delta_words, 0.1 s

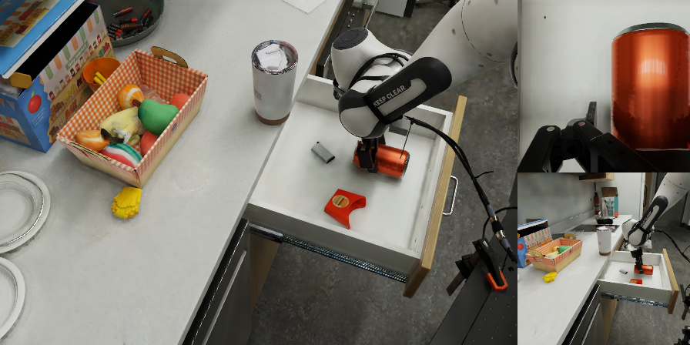R 276 982 710, 32 94 -12, -35 0 -94, 82. Camera 1041, 0 83 56, 100 0 0

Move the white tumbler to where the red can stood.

R right 1 near 1 tipaway 0 open 1
